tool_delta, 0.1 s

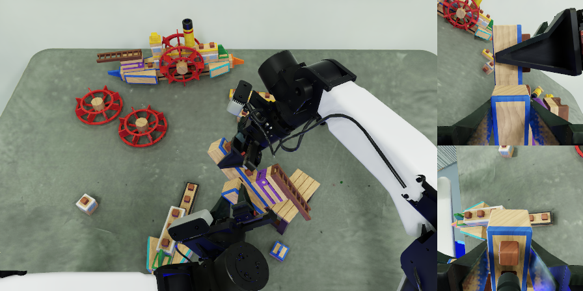R 13 508 324, -67 73 -11, 22 34 91, 31. L 29 520 258, 15 22 96, 78 -62 2, 31. Camera 715, 0 82 57, 100 0 0

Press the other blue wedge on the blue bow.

R500500500500500500469 L497500503503497499469
